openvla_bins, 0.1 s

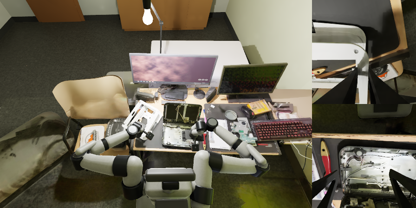R 238 242 1128, 2 58 82, -100 1 2, 89. L -127 211 1181, -12 49 87, -48 73 -48, 18. Camera 1156, -1 -57 -82

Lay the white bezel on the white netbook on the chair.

128 128 128 128 128 128 253 112 127 123 129 123 120 30
